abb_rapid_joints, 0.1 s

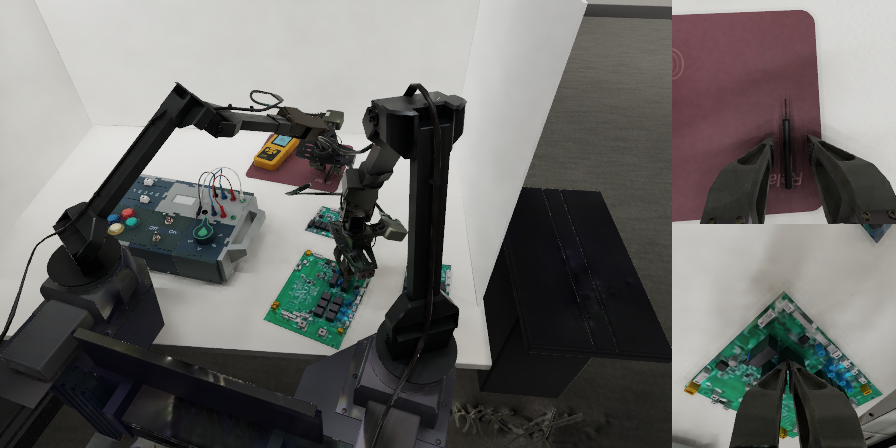R joints 33 17 46 10 31 77, 211 -127 34, -11 6 -99, -78 -63 4, 0. L joints -31 55 -27 19 41 -43, 555 16 17, 42 -1 -91, -2 -100 0, 31. Camera -368 -282 819, 66 20 -72, 29 -96 0
T_ROB_R: MoveAbsJ [32.9,16.7,46.2,9.5,30.8,76.6], vmax, fine, tool0;
T_ROB_R: g_MoveTo 0.0;
T_ROB_L: MoveAbsJ [-30.6,55.4,-27.2,18.8,40.8,-42.7], vmax, fine, tool0;
T_ROB_L: g_MoveTo 30.7;

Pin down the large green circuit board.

T_ROB_R: MoveAbsJ [32.9,17.0,46.2,9.4,30.7,76.7], vmax, fine, tool0;
